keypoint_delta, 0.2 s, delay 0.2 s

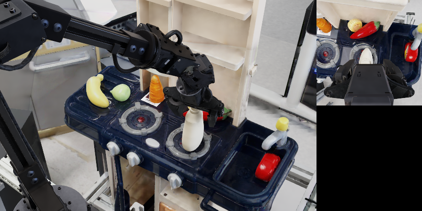R 64 453 508, 19 90 38, 90 -1 -44, 51. Camera 550, 0 65 76, 100 0 0

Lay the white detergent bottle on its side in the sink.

R501516506532500483461501519
